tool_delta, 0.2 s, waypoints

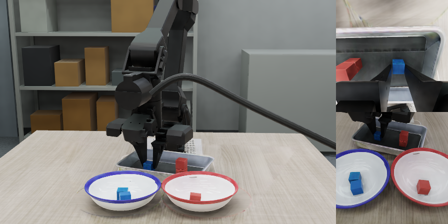R -40 320 882, 1 100 2, -92 0 39, 21. Camera 342, 0 23 97, 100 0 0

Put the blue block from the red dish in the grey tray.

R500500494500500500512
